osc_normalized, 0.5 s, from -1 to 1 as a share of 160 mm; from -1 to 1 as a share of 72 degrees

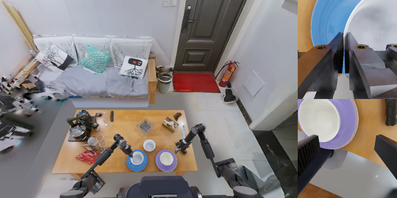R 435 -239 185, -7 18 -98, 34 -92 -19, 73. L 440 189 75, -9 -27 -96, -32 -90 28, 2. Camera -50 61 1423, 67 -3 -74, -2 -100 2

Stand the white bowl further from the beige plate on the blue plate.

[0.000, 0.000, 0.000, 0.000, 0.000, 0.000, -1.00, 0.010, 0.016, -0.075, 0.005, 0.002, 0.000, 0.30]
